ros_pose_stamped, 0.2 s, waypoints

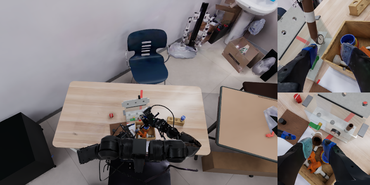R 264 -1 225, 49 56 -67, 71 -70 -7, 16. L 221 46 157, 72 -65 -23, -68 -59 -43, 36. Camera -176 15 1324, 50 2 -86, 4 -100 1
right_pose: {position: {x: 0.2638, y: -0.0009, z: 0.2250}, orientation: {x: -0.849, y: -0.339, z: -0.360, w: 0.186}}
right_gripper: {position: 0.0161}
left_pose: {position: {x: 0.2208, y: 0.0462, z: 0.1566}, orientation: {x: 0.650, y: -0.442, z: 0.613, w: 0.085}}
left_gripper: {position: 0.0363}

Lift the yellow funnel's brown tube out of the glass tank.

right_pose: {position: {x: 0.2543, y: -0.0054, z: 0.2062}, orientation: {x: -0.836, y: -0.354, z: -0.367, w: 0.202}}
right_gripper: {position: 0.0016}
left_pose: {position: {x: 0.2242, y: 0.0408, z: 0.1573}, orientation: {x: 0.643, y: -0.445, z: 0.617, w: 0.085}}
left_gripper: {position: 0.0359}
